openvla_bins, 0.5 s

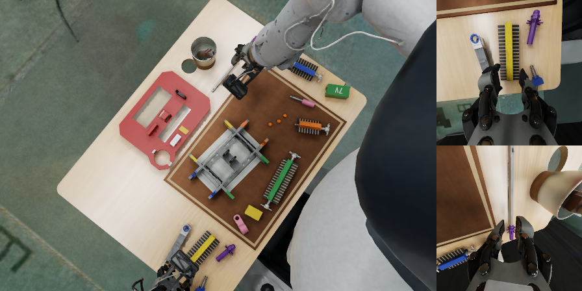R 69 -252 1119, -31 -4 95, -74 -62 -27, 22. L -88 337 1011, 39 -28 88, 74 66 -12, 36. Camera 1109, 0 -17 -98

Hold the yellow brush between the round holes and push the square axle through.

127 125 134 128 128 128 46 128 128 128 128 128 128 77
